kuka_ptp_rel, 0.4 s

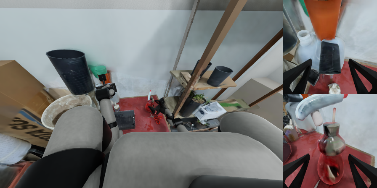R joints 23 21 -10 -105 3 -7 -34, 498 -46 107, 68 71 -17, 72 -69 0, 89. L joints 14 -2 16 -139 -1 67 2, 540 328 259, 80 29 -53, 34 -94 1, 84. Torso joints 704. Base. Camera 63 60 690, 69 0 -72, 0 -100 1

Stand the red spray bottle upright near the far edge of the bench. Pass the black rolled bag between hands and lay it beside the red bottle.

R: PTP_REL {A1 -3.63, A2 -4.12, A3 -1.57, A4 4.92, A5 -2.30, A6 0.00, A7 0.75}
R: GRIP(83.6)
L: PTP_REL {A1 1.28, A2 -0.12, A3 -0.19, A4 2.73, A5 -0.22, A6 -4.03, A7 0.00}
L: GRIP(78.4)
